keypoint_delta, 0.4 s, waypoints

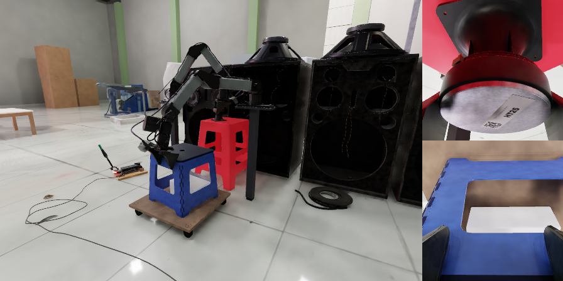R -222 362 970, -19 96 -23, -76 0 65, 87. L 44 169 1540, -2 100 1, 18 1 -98, 80. Camera 684, 0 24 97, 100 0 0

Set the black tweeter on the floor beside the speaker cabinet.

R509500511513504512509504507 L490447522496499528501500472
